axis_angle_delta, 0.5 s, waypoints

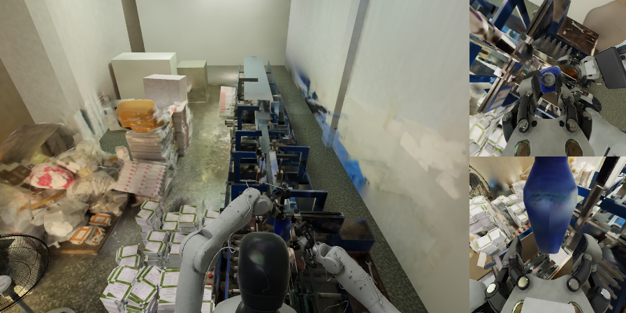R 447 -183 621, 68 71 -19, 72 -69 -2, 104. L 477 -149 733, 37 -62 -70, -86 -50 -1, 27. Camera -373 61 1634, 83 2 -55, 3 -100 0

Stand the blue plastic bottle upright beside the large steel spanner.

right position: 2.4 2.5 -0.1; rotation: 0.64 -0.77 0.07 1.0; gripper: 10.5
left position: 0.0 0.0 0.0; rotation: -0.86 0.11 0.50 0.1; gripper: 0.0
